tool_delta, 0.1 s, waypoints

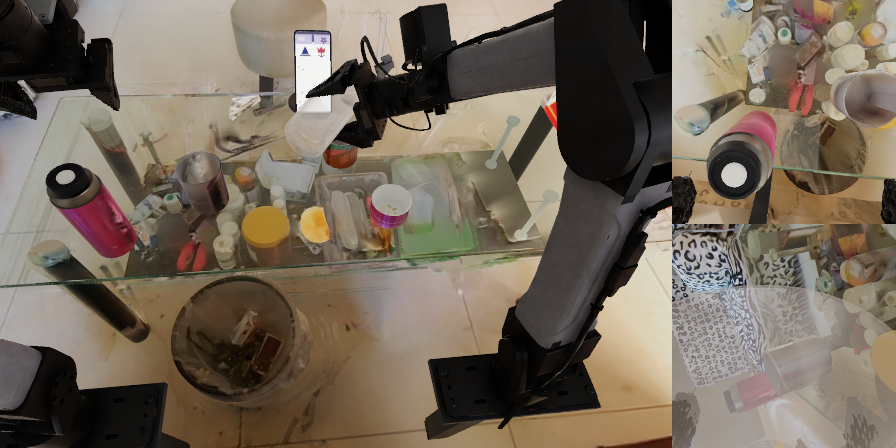R -8 432 506, -89 43 16, 38 89 -26, 71. L -302 321 383, -5 96 26, 98 0 18, 93. Camera 572, 3 83 56, 100 -3 0

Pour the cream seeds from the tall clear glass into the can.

R494523504498484527459 L500500499499501499501
